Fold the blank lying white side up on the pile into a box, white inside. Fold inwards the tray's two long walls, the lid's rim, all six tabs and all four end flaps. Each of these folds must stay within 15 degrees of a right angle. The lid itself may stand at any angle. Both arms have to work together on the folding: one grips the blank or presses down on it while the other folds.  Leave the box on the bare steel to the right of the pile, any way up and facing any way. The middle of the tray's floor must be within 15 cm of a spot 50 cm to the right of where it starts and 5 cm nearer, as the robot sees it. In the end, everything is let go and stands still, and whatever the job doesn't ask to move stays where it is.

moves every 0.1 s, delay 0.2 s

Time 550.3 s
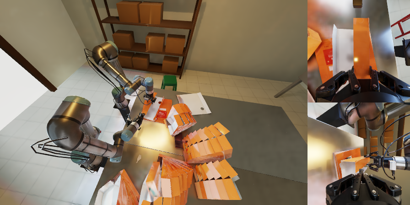C552 R479714378534542584516409539000 L492726420500600500407500537051

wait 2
R502502505500499500500 L498498495
R504504509 L496496491
R504509510 L496491490
R504513509 L496487492
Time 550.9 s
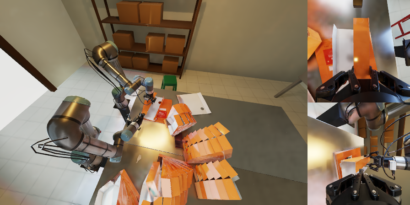C552 R480714378534543584516409539000 L492726420500600500407499536051

R504515508 L497483492
R504517508 L497482492
R505517510 L496481490
R506517513 L495481488
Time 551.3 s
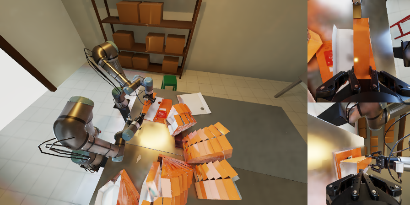C552 R481717380533543584516409539000 L490723418499600501407499537051

R505513511 L495485489
R503509509 L497489492
R502505506 L498493495
R498503498 L502495502
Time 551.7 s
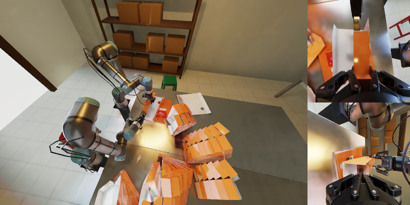C552 R482721382533543584516409539000 L489720415499600501407499537051

R495502491 L506497509
R492502486 L509497514
R490501482 L511498519
R489501482 L511498519
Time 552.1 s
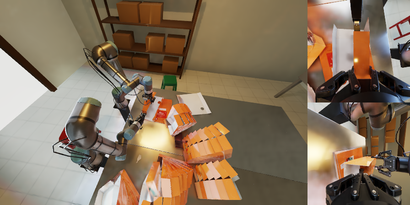C552 R481722382533543584516410540000 L490719416500600500407499537051

R486501488 L514497512
R483501496 L517497505
R481501502 L519497498
R479501507 L521497494
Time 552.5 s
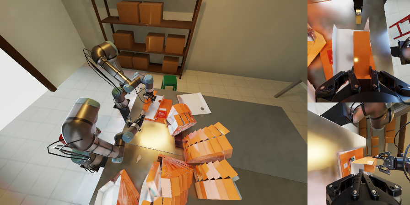C552 R479722378533543584516410540000 L492718420500600500407499537051

R482501507 L518497493
R489501510 L511498490
R495501513 L505498488
R504500510 L496499491
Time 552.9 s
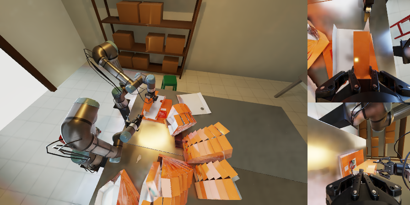C552 R474723379533542584516409539000 L497718419500600500407499537051

R511500506 L490499494
R515499504 L486499496
R517499503 L483500497
R517500505 L483500496
